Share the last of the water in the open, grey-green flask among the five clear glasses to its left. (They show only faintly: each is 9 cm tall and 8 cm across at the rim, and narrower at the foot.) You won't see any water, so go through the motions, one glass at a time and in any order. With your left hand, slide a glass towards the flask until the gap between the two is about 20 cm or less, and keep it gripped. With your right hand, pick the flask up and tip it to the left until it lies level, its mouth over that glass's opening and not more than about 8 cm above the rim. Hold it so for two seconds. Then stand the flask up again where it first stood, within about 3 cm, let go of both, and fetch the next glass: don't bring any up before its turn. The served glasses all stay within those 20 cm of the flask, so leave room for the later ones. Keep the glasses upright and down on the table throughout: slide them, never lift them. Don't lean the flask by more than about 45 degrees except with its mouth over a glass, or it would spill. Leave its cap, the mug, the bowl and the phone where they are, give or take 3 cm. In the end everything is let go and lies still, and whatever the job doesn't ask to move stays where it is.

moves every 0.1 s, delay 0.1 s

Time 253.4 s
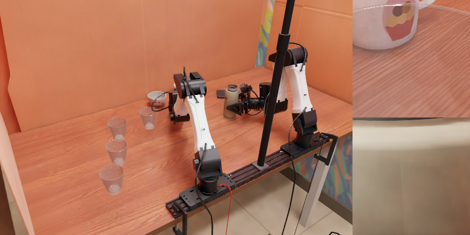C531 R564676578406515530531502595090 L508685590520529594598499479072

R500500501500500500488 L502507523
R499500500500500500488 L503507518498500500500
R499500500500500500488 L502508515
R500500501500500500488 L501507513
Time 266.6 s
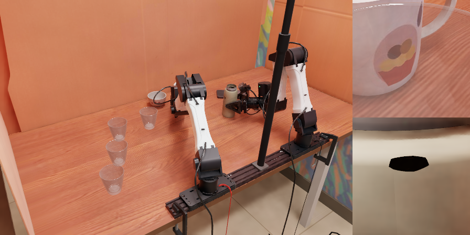C531 R563676578406515531532500595066 L511685603521530593598500478072

R502501497499498501525 L500499500499500500520
R501501498499499501525 L500499500500500500520
R501503499499500500515 L501492502502501500512
R501504499 L502477504506502500500
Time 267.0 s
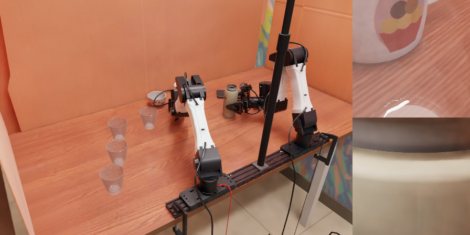C531 R564675578405514530530500595090 L510691602519536591598498480091

R501503500 L503476504506502500500
R500502500 L503477504506502500500
R500502500 L502477504505502500500
L502478504505502500500
L502479504505502500500
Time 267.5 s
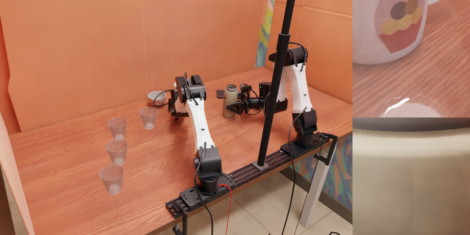C531 R564675577405514529530501595091 L510691602519535591598498480091

L502480504505502500500
L501482503504501500500
L501484503503501500500
L500488502
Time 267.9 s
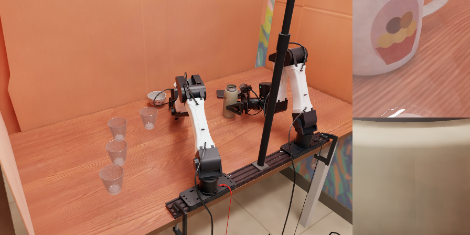C531 R564676577405514529530501595091 L511688603521533592598499478091

L500494501
hold
hold
hold
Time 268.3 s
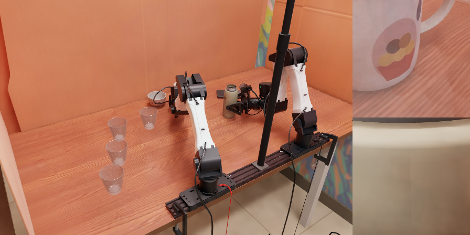C531 R564676577406514530530501595091 L511686603521531593597499478091

L497497492
L496494484
L495489474
L492486469499499500500
L489485465
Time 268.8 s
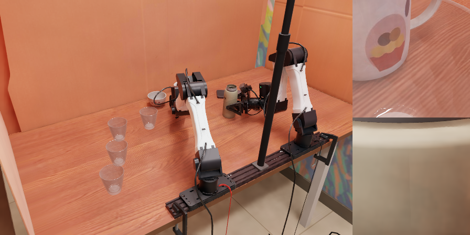C531 R564676577406514530530501595091 L512684598522532592597499477091

L488485464
L490486463500498501500
L491488463
L492489463499497501500
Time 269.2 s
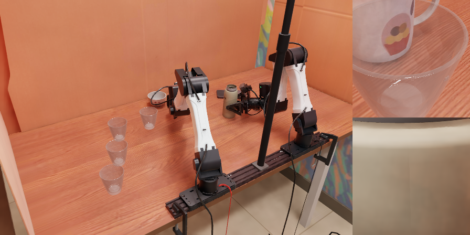C531 R564676577406514530530501595091 L509677587520531593598498479091

L492489463499497501500
L491489463499496501500
L490490462500495501500
L489491462500494501500
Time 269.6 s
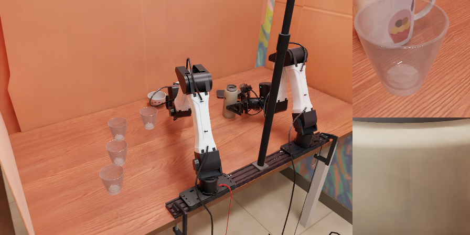C531 R564676577406514530530501595091 L507671574517531594598498483091

L488494462499494501500
L485495463499493501500
L483496463499492501500
L481497463499492500500
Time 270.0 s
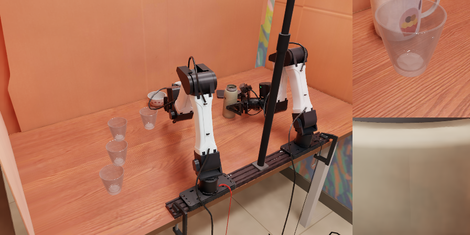C531 R564676577406514530530501595091 L504665561512529595599499488091

L479499464499492500500
L477501464500492500500
L477503464500493500500
L477507465499493499500
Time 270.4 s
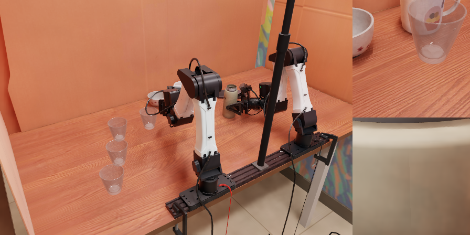C531 R564676577406514530530501595091 L498662549503527596600500497091

L476509467498494499500
L475512469498494500500
L473514471498494500500
L473519473497494500500
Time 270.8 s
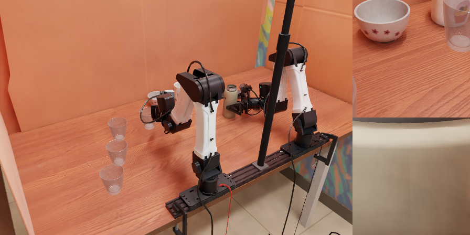C531 R564676577406514530530501595091 L488662539495527596600499506091

L473521476497494500500
L483519484497497500500
L485524487495498498500
L485529489494498497500
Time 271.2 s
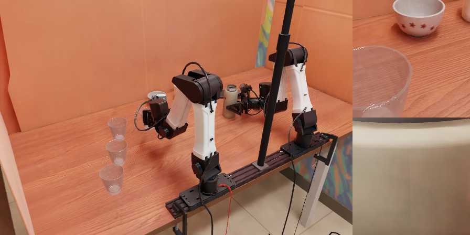C531 R564676577406514530530501595091 L480662533487525596599501513091

L483529489494497498500
L488524492495498498500
L490521497496499499500
L490520500497499499500
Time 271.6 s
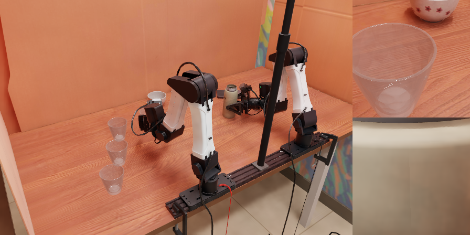C531 R564676577406514530530501595091 L475667529485528595599499516091

L490521502497499499500
L489517503497499499500
L489516504497499499500
L489515503497498500500
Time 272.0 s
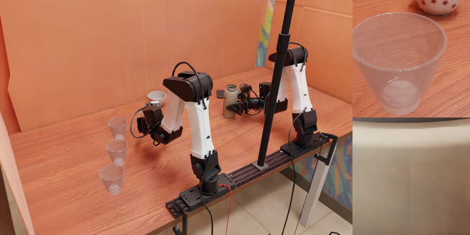C531 R564676577406514530530501595091 L473670530484529594599499517091

L489517503497498500500
L490515502
L491514501497498500500
L492512500
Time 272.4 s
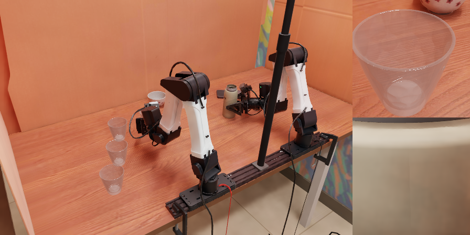C531 R564676577406514530530501595091 L472672531484529594599499517091

L493511500
L493511500
L493511500
L494510499
L496506499
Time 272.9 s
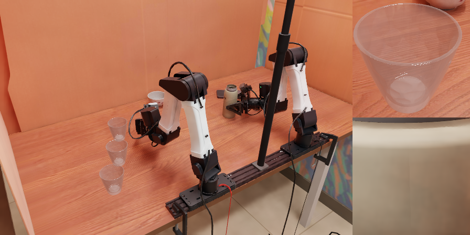C531 R564676577406514530530501595091 L471673531483530594598499518091

L498503500
hold
hold
hold
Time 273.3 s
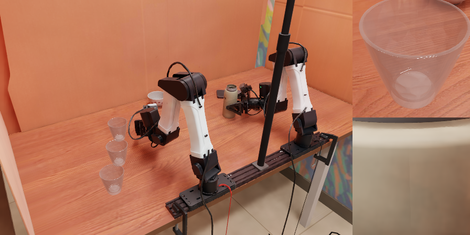C531 R564676577406514530530501595091 L470674531482531593598499519091

hold
L499504508501501500500
L497507515
R500501500 L497513525502501499500
L498516531
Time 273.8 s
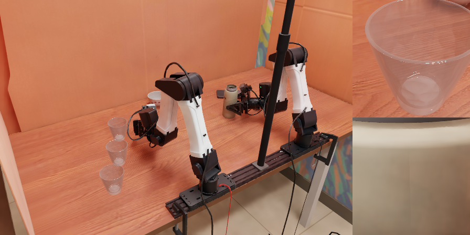C531 R564676577406514530530501595091 L468676533482530594598501519091

L499517533502500498500
L498515530502499497500
L498511524502499497500
L499509520502499497500
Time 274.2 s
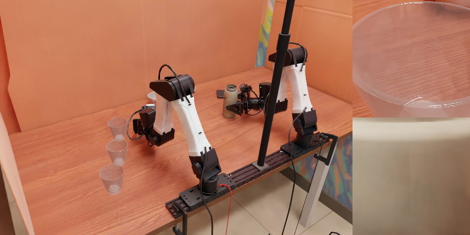C531 R564676577406515530530501595091 L466681544482527595598502518091

L501507516502499497500
L502507514501499497500
L502506512500500496500
L502505510500500497500
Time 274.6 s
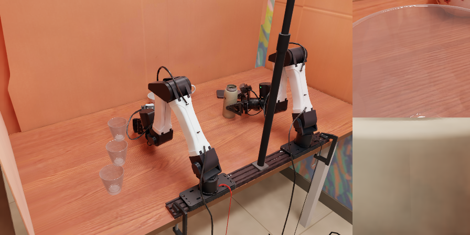C531 R564676577406515530530501595091 L465683549482525595598502518091

L503505510501500497500
L504507509500500496500
L504507509500500496500
L503505509500500497500
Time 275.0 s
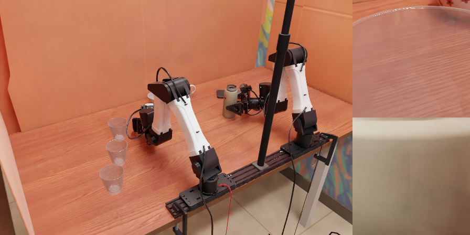C531 R564676577406515530530501595091 L464683552482524595598502519091

L504504506500500497500
L505504504500500497500
L505504502500500497500
L505503502500500497500
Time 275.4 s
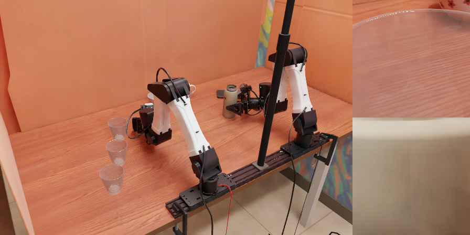C531 R564676577406515530530501595091 L464684553481524595598502519091

L505503502500501497500
L505502502500501497500
L504502502500500497494
L503501501500500498494
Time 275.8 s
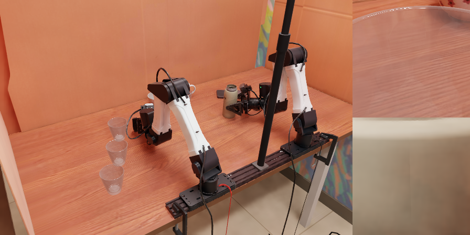C531 R564676577406515530530501595091 L464684553481524595598501519090

L502501500499500499488
L500501499499500499488
L500501499499500500488
L500501499500500500488
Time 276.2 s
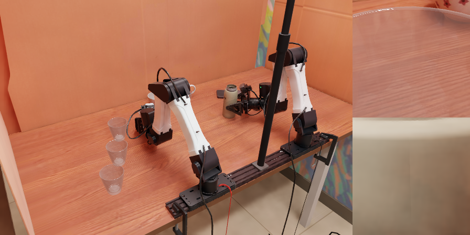C531 R564676577406515530530501595091 L465684554482524595598500519074

L500501499500500500488
L500501499500500500494
L500501499500500500494
L499501499500500500494
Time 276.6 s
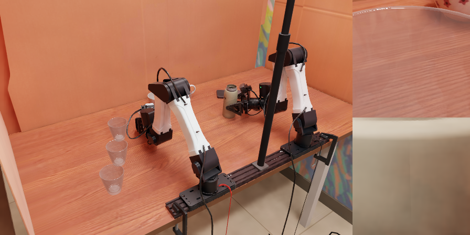C531 R564676577406515530530501595091 L465684554482524595598499519072

L499501499500500500504
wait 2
L507505503
L513509507499502500500
L523509512499504500500
L534510517498506499500
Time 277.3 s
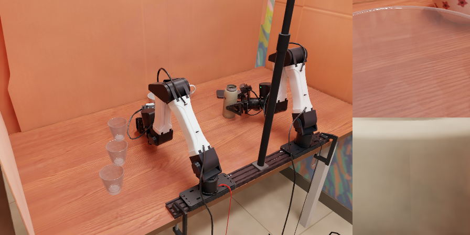C531 R564676577406515530530501595091 L466684555482523596598500518072

L541510520498508499500
L543510520498508498500
L542510519497507498500
L541509518497506498500
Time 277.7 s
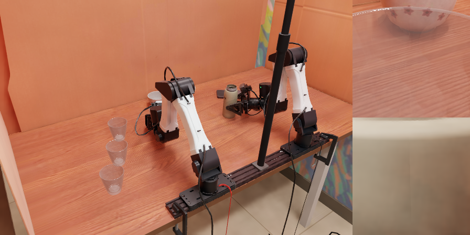C531 R564676577406515530530501595091 L478684562490522597599501510072

L541509518497506499500
L540509517497506499500
L527509511497504499500
R500500500500500500494 L523509509497503499500
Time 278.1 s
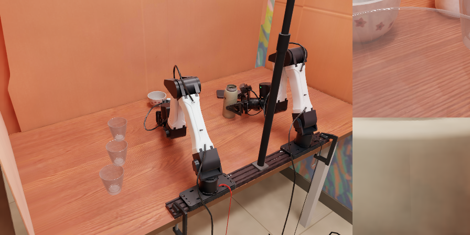C531 R564676577406515530530501595091 L491684568497522598600501503072

R500500501500500500494 L521509508497503499500
R500500501500500500488 L524509509497503499500
R500500500500500500488 L522509507497503499500
R500500500500500500488 L518509505497503499500
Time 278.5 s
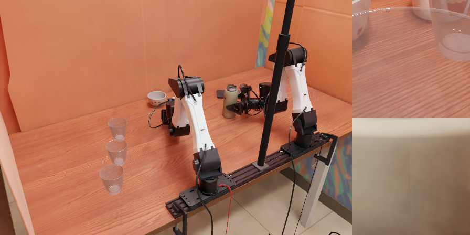C531 R564676577406515530530501595078 L498684571500522598600501500072

R500500500500500500488 L514509504497502499500
R500500501500500500488 L513509504497502499500
R500500500500500500488 L514509503497502499500
R500500500500499500494 L514509503497502499500
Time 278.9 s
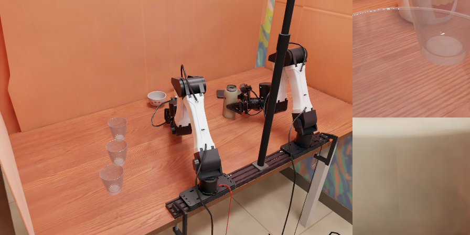C531 R564676577406515530531501595066 L501684573502522598600500498072

R500500500500499500494 L513509503497502499500
R499500500500499500494 L513509503497503500500
R499500500500499500504 L510509501497502500500
L508509500498502500500
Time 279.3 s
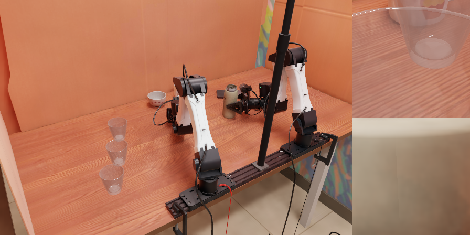C531 R564676577406515530531501595066 L504684574503522597600500497072

L507509499
L506509499497501499500
L506509499497501499500
L506509499497501500500
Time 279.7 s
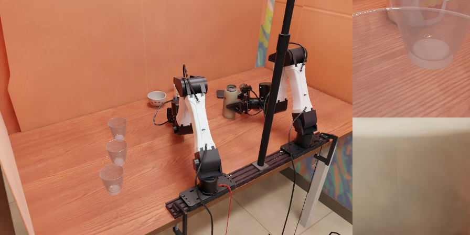C531 R564676578406515530531501595066 L504684574503522597600500497072

L505509499
L504509499
L503509498
L502509497
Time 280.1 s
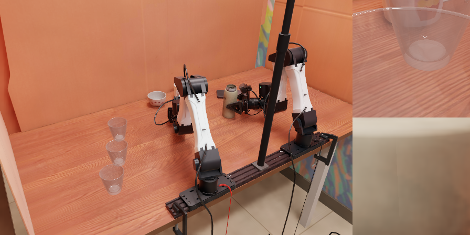C531 R564676578406515530530501595066 L505684575504522597600500496072

L502509497
L502508497
R496495499 L502508497
R491490499500500499500 L502507497
R484484500502500496500 L502507498
R478477501505499493500 L502507497
R471472501509498491500 L502507498
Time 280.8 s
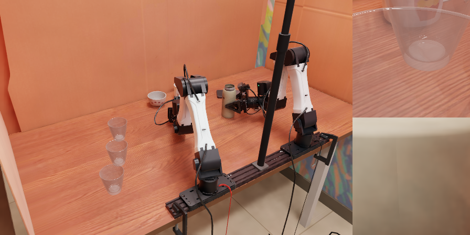C531 R561676577406520528529504596066 L505684575504522597600500496072

R468468505514498490500 L501507497
R465464508518498490500 L502507497
R464459512520499490500 L502507497
R462457514521498490500 L502507497
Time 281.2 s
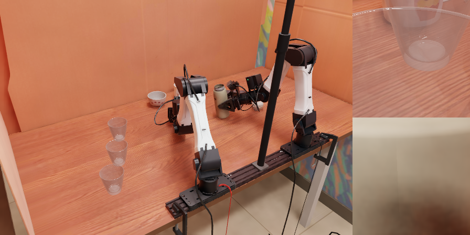C531 R552675575409536521523500597066 L505684575504522597600500496072

R461457515521498490500 L502508497
R460460515522497490500 L502507497
R459463515521497489500 L501507497
R459467516521497488500 L501507497
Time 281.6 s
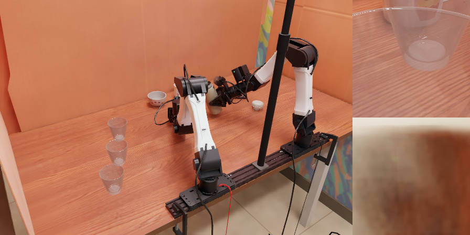C531 R540670577415549519515488598066 L505684575504522597600500496072

R460475517520497486500 L502507497
R467485517518497483500 L502507497
R472488517517496482500 L502507497
R479485519518496482500 L501508497
